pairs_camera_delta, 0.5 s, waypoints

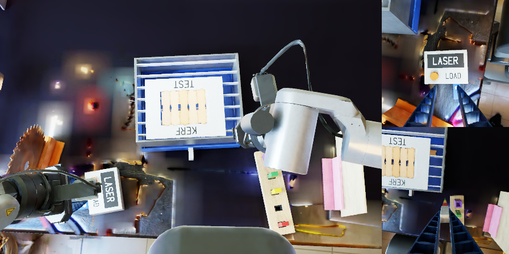R 143 16 946, -4 2 100, 99 -15 5, 14. L -255 155 1039, 41 9 91, 17 97 -17, 35. Camera 1142, 0 -25 -97

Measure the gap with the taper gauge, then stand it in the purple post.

R: position x=+43 y=+19 z=+18 rotation rx=-0.5 ry=+0.5 rz=-0.1 grip=-14 | L: position x=-20 y=+31 z=+25 rotation rx=-4.1 ry=-3.0 rz=+0.5 grip=+1
